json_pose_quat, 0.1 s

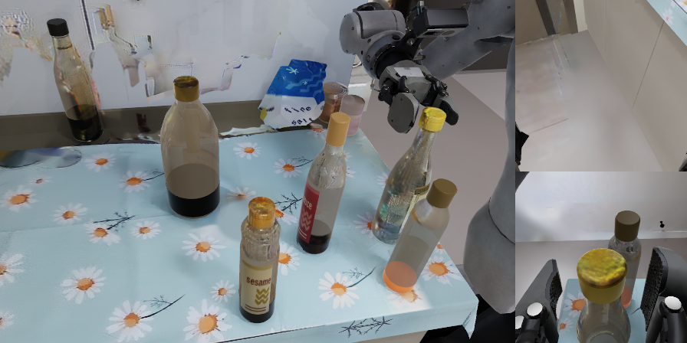R 269 -22 244, 0 99 -12, 100 0 0, 63. L 356 451 180, 90 -36 -25, -37 -93 2, 121. Camera 633 402 546, -19 -74 -65, -98 20 6
{"right": {"position": [0.269, -0.022, 0.244], "rotation": [0.466, -0.530, -0.530, -0.470], "gripper": 0.063}, "left": {"position": [0.356, 0.451, 0.180], "rotation": [0.121, 0.779, -0.142, 0.598], "gripper": 0.121}}

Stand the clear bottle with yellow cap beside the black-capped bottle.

{"right": {"position": [0.268, -0.018, 0.243], "rotation": [0.470, -0.529, -0.528, -0.470], "gripper": 0.062}}
